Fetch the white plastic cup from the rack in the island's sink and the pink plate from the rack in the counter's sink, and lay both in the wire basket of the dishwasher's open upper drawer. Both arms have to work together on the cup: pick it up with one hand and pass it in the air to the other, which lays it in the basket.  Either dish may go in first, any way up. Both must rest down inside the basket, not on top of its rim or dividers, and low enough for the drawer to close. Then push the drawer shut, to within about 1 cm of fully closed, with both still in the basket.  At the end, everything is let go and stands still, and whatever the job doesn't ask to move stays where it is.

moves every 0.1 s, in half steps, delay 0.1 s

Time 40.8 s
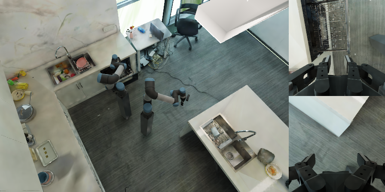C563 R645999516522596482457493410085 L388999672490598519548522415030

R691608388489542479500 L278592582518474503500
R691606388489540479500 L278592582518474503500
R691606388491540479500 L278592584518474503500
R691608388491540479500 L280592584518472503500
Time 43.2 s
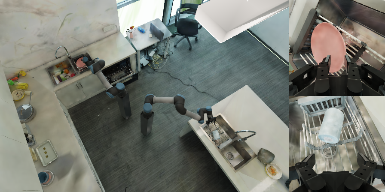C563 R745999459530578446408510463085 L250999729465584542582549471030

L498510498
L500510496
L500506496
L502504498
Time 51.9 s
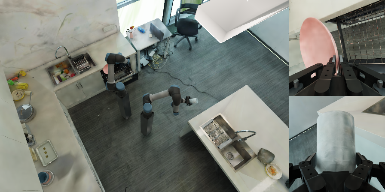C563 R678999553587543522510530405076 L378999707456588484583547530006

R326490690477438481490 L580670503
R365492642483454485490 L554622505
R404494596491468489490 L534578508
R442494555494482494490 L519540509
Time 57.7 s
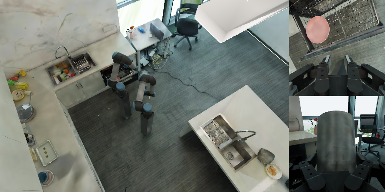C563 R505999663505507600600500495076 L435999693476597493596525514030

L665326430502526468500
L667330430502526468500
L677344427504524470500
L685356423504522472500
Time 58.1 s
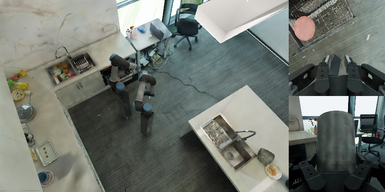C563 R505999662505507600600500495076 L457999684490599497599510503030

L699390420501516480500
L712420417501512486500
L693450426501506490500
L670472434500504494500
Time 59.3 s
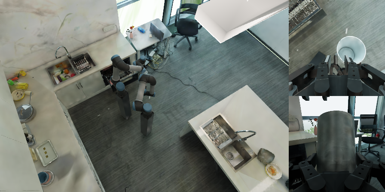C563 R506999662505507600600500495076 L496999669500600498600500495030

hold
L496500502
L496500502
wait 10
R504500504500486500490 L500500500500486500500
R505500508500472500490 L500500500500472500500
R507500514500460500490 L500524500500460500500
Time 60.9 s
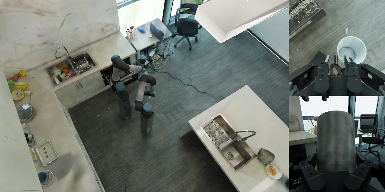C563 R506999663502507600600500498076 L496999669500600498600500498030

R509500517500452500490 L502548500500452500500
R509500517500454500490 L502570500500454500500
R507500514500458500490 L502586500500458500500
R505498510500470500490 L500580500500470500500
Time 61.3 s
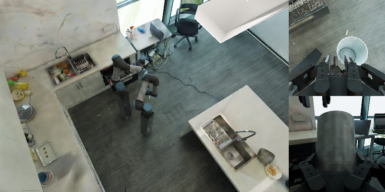C563 R506999665486507599599500514076 L496999669500600498599500514030

R504498506500482500490 L500572498500480500500
R504498504500490500490 L500562498500490500500
L500554498
L500540498500498500470
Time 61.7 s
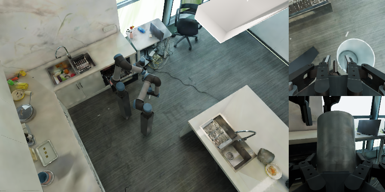C563 R507999665476507597597501524076 L496999669501600498597500524030

L500528498500498500470
L502516500500498500470
L502510500500498500472
L500506500500500502485
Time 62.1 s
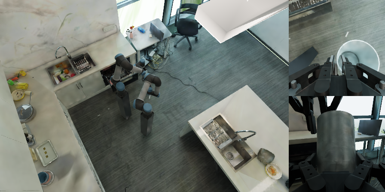C563 R507999665475507597597501525076 L496999669501600498597500525012

L498506498498500502491
L498506498498500502491
L498506498498500502491
L498506498
L498506498
L498506498
L496506498
L496506498
L496506498
L496506498
L496506498
L496506498
L496506498
L496506498
L496506498
L496506498
L496506498
L496506498
L496506498
L496506498
R498500498502500500514 L496506498
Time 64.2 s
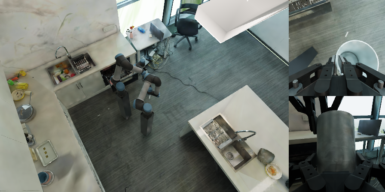C563 R507999666475507597597501525076 L497999669501600498597499525009

R498500498502500500509 L496506498
R498500498500500500509 L496506498
R498500500500500500509 L496506498
R498500500500500500509 L496506498
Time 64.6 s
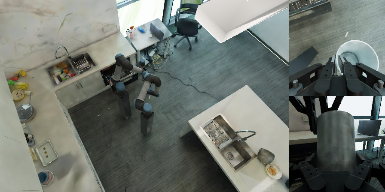C563 R507999666475507597597500525080 L497999669501600498597500525008

L496504498
L498502498
R498504500
R498504500
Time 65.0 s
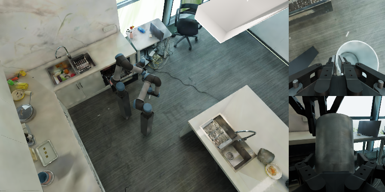C563 R507999666476507597597500525085 L496999669500600497597501525008

R498504500
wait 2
R505502480 L495502520
R511500459 L490502539
R520496433 L458514562504498500492
R530494412 L429524580508496502492
R565494388498504498500 L383542583514492505492
R596494368496508498500 L345556582520488507492
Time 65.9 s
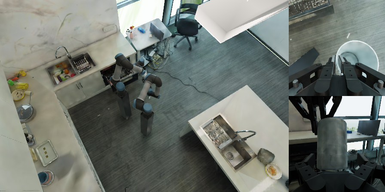C563 R510999657476507597597501524085 L490999676499600499597501526008

R631496354494512498500 L317568577523486509492
R656496345492516498500 L299574572525484510492
R649496361492516500500 L289576569525482510492
R634496378492514500500 L285578567525482510492
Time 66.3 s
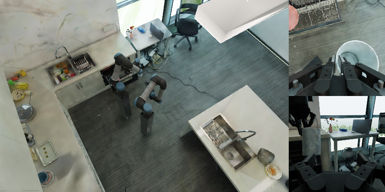C563 R526999640481510598598500519085 L468999685495600508595502532008

R594498414494510500500 L283578567525482510492
R558498445496508500500 L283578567525482512492
R530500470 L281578567527482512492
R515500485 L282578565527484512492
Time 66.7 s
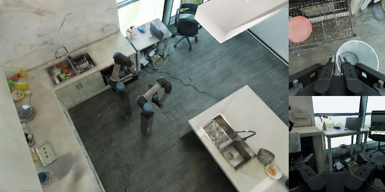C563 R537999631485512598599500515085 L442999693490598518592502539008

R507500490 L282578565527484512492
R502500494 L282578565527484512492
R502500496 L283582567525482512492
L287586569525482512492
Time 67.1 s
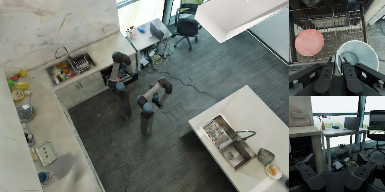C563 R538999630486512598599500514085 L416999701484595527589502545008

L297598575523484509492
L305608580521486509492
L326624585520488507492
L344638588516490507492
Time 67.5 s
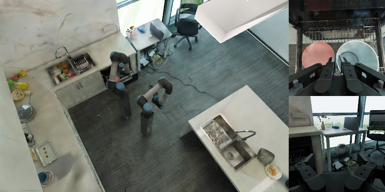C563 R538999630486512598599500514085 L395999709479592534586501550008

L372652592512494505492
L394664596508496502492
L412674597
L424680597
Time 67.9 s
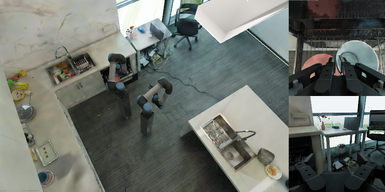C563 R538999630486512598599500514085 L379999720476590537585501553008

L443664581
L456648561
L471626542
L480608529
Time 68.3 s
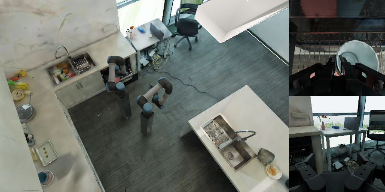C563 R538999630486512598599500514085 L371999729476589538585500553008

L487584519
L493564512
L496542508
L498526506
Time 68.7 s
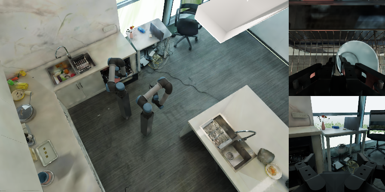C563 R538999630486512598599500514085 L369999732476589538585500553008

L498512504500500500520
L498506504502500500520
L500502504502500500520
L500500504502500500520
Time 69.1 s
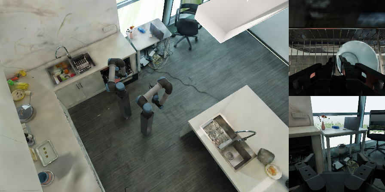C563 R538999630486512598599500514085 L369999732476589538585500553019

L500500504502500500509
hold
hold
hold
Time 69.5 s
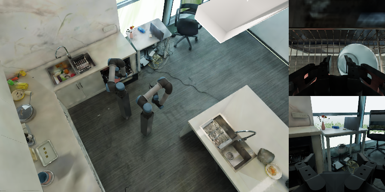C563 R538999630486512598599500514085 L369999732476589539585500553028

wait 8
L507474488
L513448477
L533414450
L553386427
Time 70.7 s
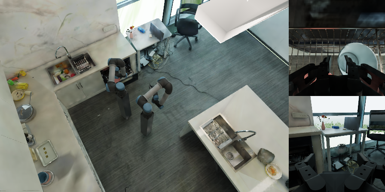C563 R538999630486512598599500514085 L370999731476589538585500553028

L588372411
L616366403
L648370405
L670376408
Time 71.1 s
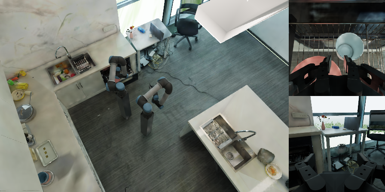C563 R538999630486512598599500514085 L379999721476589538585500553028

L690394416504500502472
L703410423508500504472
L715436431512500507472
L722456440515500509473
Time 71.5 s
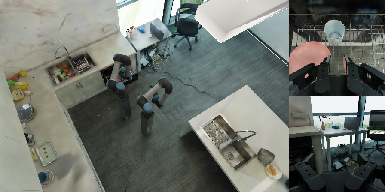C563 R538999630486512598599500514085 L404999709474588539585501553013

L728472444517500509487
L732482448519500511500
L734492450519500511500
L736500451521500511500
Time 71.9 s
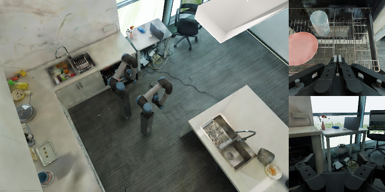C563 R538999630486512598599500514085 L428999703471585544584501554001

L709534461517500509499
L684568471516500507499
L641606489510500505499
L604636502506500502499
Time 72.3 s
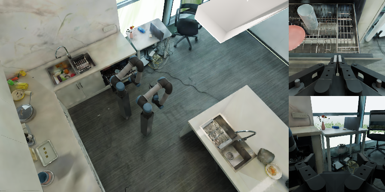C563 R538999630486512598599500514085 L455999698467580550584501554001

L563620516
L530598528
L506564534502500500499
L492538538
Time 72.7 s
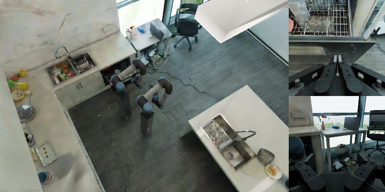C563 R538999630486512598599500514085 L462999700467579551584500554001

L482520539
L479510541
L473504548504500502499
L467502554
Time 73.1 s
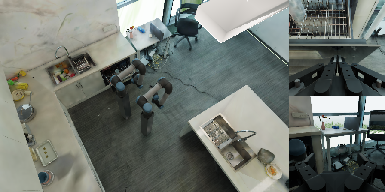C563 R538999630486512598599500514085 L460999705467579552584500554001

L455502573506500504499
L444500591508500504499
L433500608510500505499
L424500622510500507499
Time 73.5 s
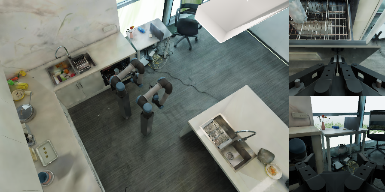C563 R538999630486512598599500514085 L456999712466577553584501554001

L418500629512500507499
L416500633512500507499
L413498635512500507499
L413498637512500507499
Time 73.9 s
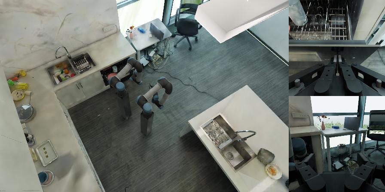C563 R538999630486512598599500514085 L445999729463574557585501553001

L411498637512500507499
L411498639512500507499
L411498639512500507499
L411498639512498507499
